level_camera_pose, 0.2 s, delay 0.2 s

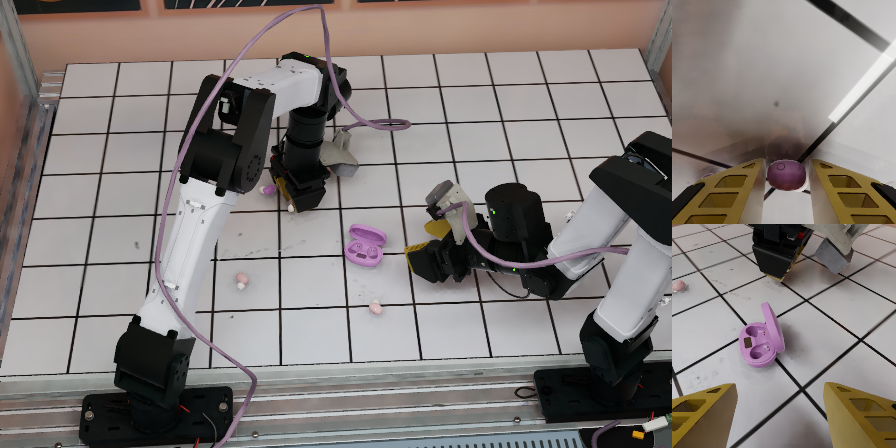R 131 1054 924, -74 42 52, 58 0 82, 54. L -64 1109 1059, -14 99 -7, 53 1 -85, 22. Camera 1124, 0 74 67, 100 0 0
R533763481426542552558500582054 L484777515486599493553501415022

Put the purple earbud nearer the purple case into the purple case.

L484770516489599499553505415016
